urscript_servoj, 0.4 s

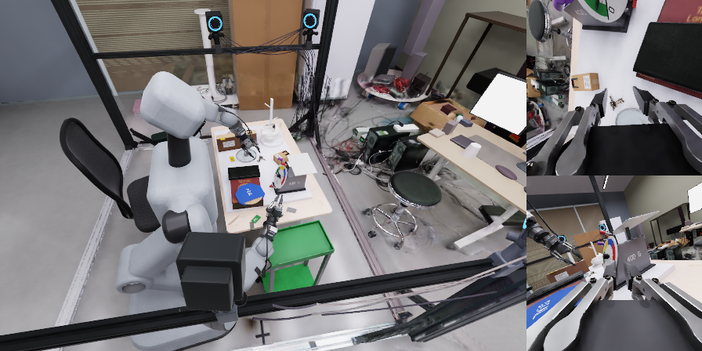R joints -55 60 -23 90 47 23 -19, 412 124 95, 53 83 13, 81 -46 -35, 17. L joints 2 20 53 -118 -20 12 34, 354 453 119, 47 -9 -88, -85 -29 -43, 45. Camera 126 -650 1070, 17 68 -71, 97 -23 1
servoj([-0.9665, 1.0548, -0.4082, 1.5792, 0.8198, 0.4019, -0.3398]) # right
rq_move(212) # right
servoj([0.0425, 0.3555, 0.9304, -2.0679, -0.3517, 0.2017, 0.5955]) # left
rq_move(142) # left

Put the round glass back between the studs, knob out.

rq_move(210) # right
servoj([0.1766, 0.1961, 0.7433, -1.7357, -0.3790, 0.4055, 0.9600]) # left
rq_move(130) # left
